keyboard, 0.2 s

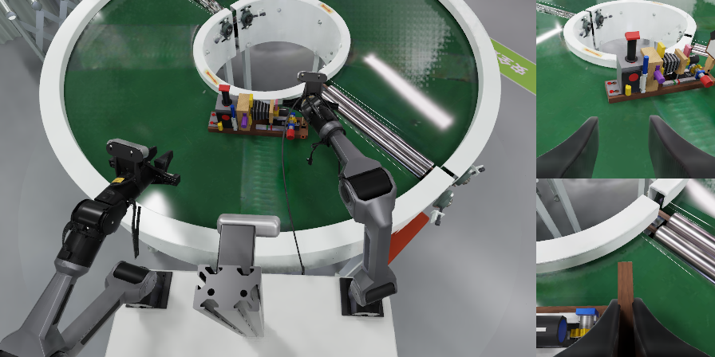R 131 775 686, 5 69 73, 100 1 -7, 10. L -248 642 408, 28 39 88, 95 -1 -30, 37. Camera 921, 1 88 47, 100 -1 0

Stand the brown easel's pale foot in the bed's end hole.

R> x10
